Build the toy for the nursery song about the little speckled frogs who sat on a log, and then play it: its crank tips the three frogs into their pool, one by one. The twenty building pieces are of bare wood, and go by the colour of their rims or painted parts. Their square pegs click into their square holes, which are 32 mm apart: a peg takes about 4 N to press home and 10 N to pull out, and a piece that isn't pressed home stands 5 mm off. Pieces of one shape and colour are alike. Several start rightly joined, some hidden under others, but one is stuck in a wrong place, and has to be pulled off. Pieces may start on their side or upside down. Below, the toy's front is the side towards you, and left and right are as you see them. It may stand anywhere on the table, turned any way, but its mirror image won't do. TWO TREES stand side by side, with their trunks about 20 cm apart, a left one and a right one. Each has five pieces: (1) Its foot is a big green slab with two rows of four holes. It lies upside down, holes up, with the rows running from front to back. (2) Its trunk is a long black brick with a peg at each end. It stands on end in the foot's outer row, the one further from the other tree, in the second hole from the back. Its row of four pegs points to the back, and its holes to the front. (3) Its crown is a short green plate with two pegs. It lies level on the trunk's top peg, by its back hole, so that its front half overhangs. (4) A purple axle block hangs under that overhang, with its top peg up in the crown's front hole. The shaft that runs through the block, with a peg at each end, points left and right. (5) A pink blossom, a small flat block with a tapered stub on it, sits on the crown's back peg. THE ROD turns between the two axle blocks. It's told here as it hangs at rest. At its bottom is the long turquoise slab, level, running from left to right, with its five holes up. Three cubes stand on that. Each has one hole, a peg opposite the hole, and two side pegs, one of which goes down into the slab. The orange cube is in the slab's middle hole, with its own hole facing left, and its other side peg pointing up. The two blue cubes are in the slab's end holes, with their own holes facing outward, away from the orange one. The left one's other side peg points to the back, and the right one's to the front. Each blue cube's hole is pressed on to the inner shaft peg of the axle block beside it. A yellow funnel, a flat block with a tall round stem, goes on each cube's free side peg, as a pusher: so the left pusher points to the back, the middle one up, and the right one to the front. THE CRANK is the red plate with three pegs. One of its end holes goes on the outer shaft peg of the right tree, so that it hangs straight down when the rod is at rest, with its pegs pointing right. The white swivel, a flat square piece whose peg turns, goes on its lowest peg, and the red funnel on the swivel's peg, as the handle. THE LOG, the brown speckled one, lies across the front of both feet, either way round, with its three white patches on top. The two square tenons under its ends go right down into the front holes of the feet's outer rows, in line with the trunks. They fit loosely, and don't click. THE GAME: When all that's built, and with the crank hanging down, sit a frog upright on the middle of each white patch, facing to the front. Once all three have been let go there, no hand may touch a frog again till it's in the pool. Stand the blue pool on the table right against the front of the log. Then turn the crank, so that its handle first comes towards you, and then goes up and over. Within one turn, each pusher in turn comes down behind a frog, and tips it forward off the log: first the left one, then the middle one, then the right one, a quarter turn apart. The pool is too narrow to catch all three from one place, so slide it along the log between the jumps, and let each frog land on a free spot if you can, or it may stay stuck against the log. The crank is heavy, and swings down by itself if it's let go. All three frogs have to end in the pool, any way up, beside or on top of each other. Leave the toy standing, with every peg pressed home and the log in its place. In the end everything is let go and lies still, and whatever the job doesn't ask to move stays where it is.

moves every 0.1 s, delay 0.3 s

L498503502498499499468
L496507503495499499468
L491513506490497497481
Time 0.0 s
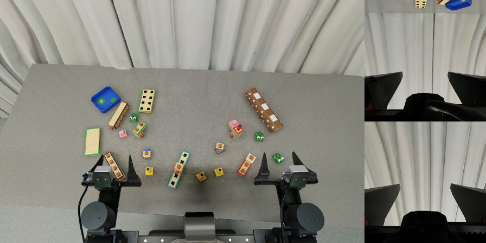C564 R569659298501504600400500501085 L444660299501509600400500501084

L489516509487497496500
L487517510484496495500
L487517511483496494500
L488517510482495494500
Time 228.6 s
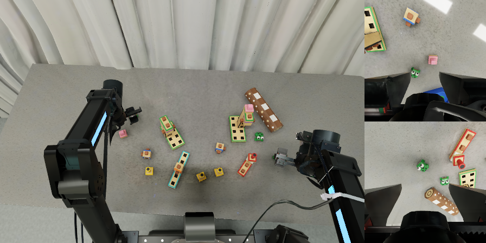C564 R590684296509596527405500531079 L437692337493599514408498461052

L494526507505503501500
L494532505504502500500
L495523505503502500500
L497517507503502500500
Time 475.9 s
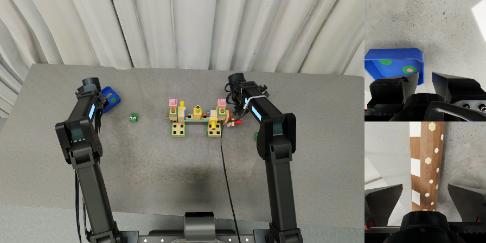C564 R581713372561575525433566465076 L394720376464587534428497431025

R502499501 L501504508502501498500
R501499501 L501506508
L501505506
L500504505
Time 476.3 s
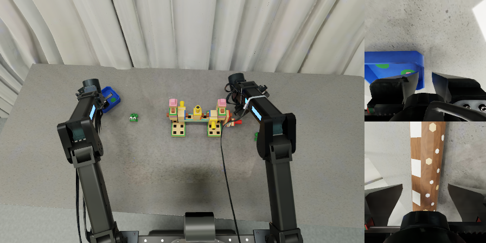C564 R581713372562575525434566465076 L393724377464587534428497431025

L500504505
L501504505501502498500
L502502504501502498500
L503500504501502498500
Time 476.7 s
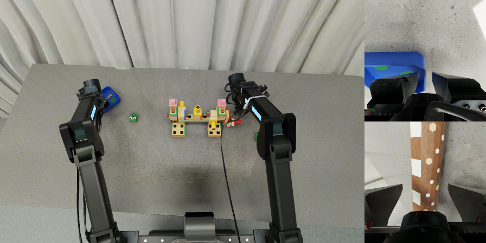C564 R581713372562575525434566465076 L392726378464587534428497431025

L503498504501502498475
L504499503501502497475
L504499502501501497487
L504500502
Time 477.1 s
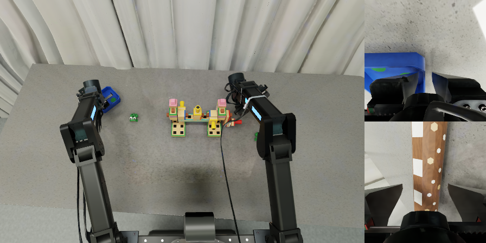C564 R581713372562574525434567466076 L392727379464587534428497431019

L504500502
L504500502
L504500502
L504500502
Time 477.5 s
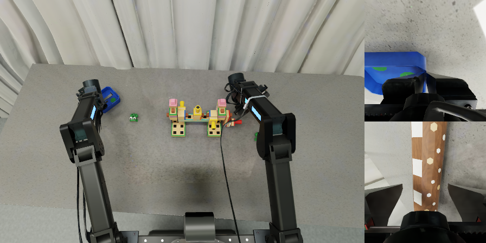C564 R581713372562574525434567466076 L392727379464587535427498431003

L504500502
L504500502
L504500502
L503500501
L504500502
L504501502
L503501501
L503500501
L503501501
L504501501
L504500501
L503500501
L503500501
L503500501
L503500501
L503500501
L503500501
L503500501
L503500501
L502500501
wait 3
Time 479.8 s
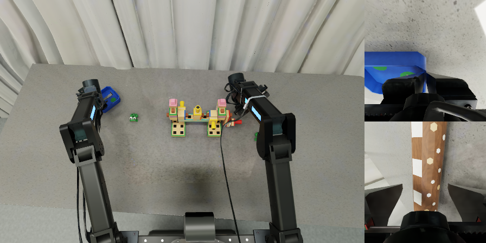C564 R581713372563574525434567466076 L392727379466587535427499431003

hold
hold
hold
hold
L501493500
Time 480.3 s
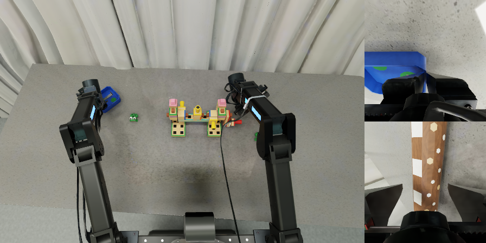C564 R581713372563574525434567466076 L392727379466587535427499432003

L500486500
L513476495500502500497
L524467492501503501497
L531469490502504501497
L531476488503504502497
L528482484503502501497
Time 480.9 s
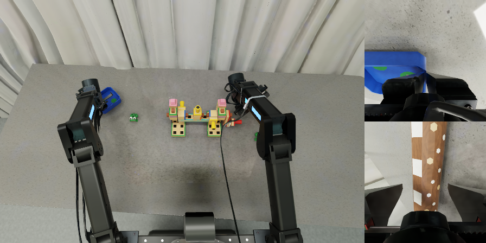C564 R581713372563574525434567466076 L395723376468589533426499432003

L515486492503500501497
L514487491504500502497
L518489483503501502497
L523488478502502502497
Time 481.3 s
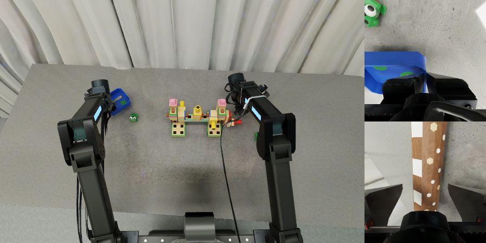C564 R581713372563574525434567466076 L408717371470589535422499438003

L517488490503502501497
L513490487504501501497
L515492479503501501497
L519492474503502501497
